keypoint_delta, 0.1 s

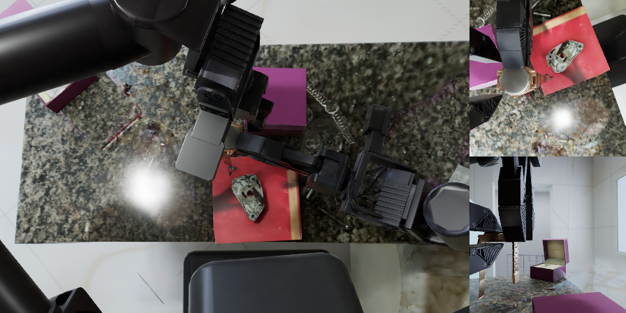R -15 715 156, -94 0 34, 0 100 -1, 15. L -27 711 197, 0 100 1, -94 0 34, 43. Camera 886, -4 98 19, 100 4 0

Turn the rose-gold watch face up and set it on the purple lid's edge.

R500500500500515500500486500 L500496500496501501504501498
